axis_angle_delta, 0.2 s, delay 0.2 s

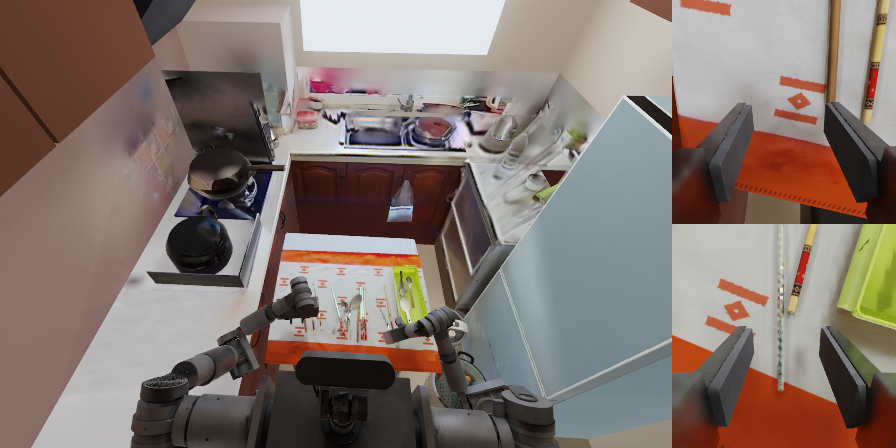R 388 -210 61, 31 12 -94, 36 -93 0, 34. L 411 188 77, 1 12 -99, 18 -98 -11, 37. Camera -110 5 1261, 66 3 -75, 5 -100 0

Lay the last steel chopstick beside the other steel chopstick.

right gripper: 3.3
left position: 4.5 10.5 5.5; rotation: -0.35 -0.59 -0.73 12.0; gripper: 3.6
